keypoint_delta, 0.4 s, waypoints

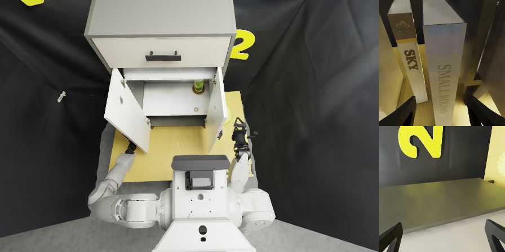R 281 1065 391, 1 34 94, 4 94 -34, 89. L -428 1443 467, 13 28 95, 99 1 -14, 56. Camera 1607, -1 94 33, 100 1 0

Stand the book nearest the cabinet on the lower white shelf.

R500498499500496502500504498 L513471492482494509490493499
